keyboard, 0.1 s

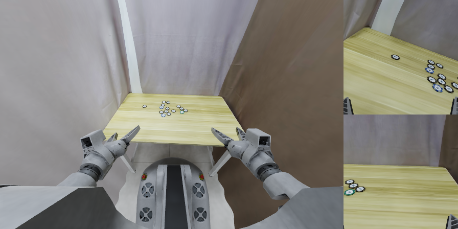R 281 399 324, -1 36 93, 100 0 1, 119. L -224 412 319, 2 39 92, 94 -32 11, 119. Base. Camera 571, 1 68 74, 100 -1 0

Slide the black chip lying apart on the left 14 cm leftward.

L> x1 B 4 1 0.0
